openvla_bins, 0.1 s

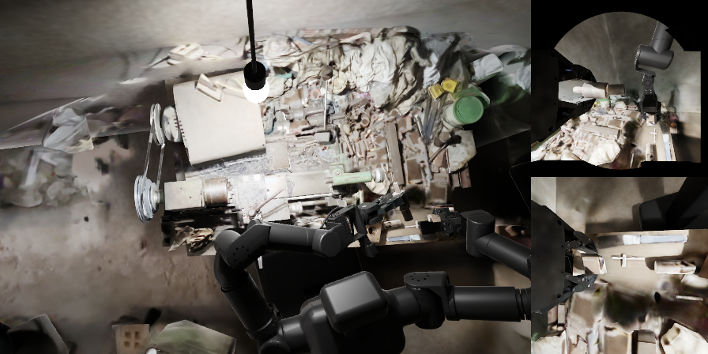R 688 168 1468, 10 6 99, -13 -99 7, 52. L 430 63 1186, 85 -38 37, -38 4 92, 40. Camera 1490, 0 -8 -100

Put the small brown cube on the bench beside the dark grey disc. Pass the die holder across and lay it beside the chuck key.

126 126 116 126 127 130 127 128 128 128 128 128 128 0
